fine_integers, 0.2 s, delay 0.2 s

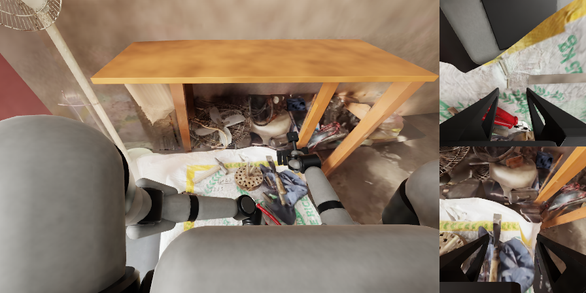R 598 -277 151, 75 -11 -66, 1 -98 18, 89. L 261 -70 38, 0 1 -100, 28 96 1, 50. Base. Camera 62 60 761, 70 -1 -72, -1 -100 0
59804,-27739,15080,27168,1269,12127,8902,26072,-6976,3848,-4490,-31048,-153,4988,0,0,0

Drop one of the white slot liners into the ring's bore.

59803,-27740,15079,27168,1269,12127,8902,26147,-7387,3842,-4777,-31061,12,3184,0,0,3
